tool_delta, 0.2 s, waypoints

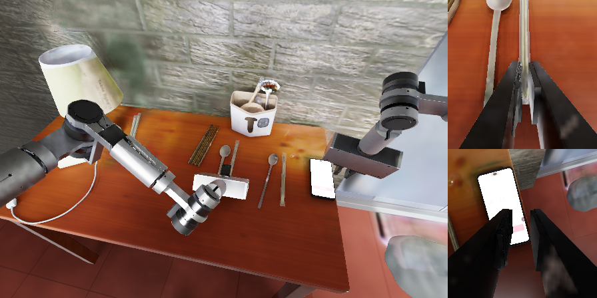R 339 521 372, 16 94 31, 89 0 -46, 19. L -1 601 400, 14 76 64, 98 0 -21, 7. Base. Head 6 48. Camera 621, -2 74 67, 100 2 0

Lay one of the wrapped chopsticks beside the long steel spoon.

R500500500500500500499 L500501499500500500523 B500500500 E500500
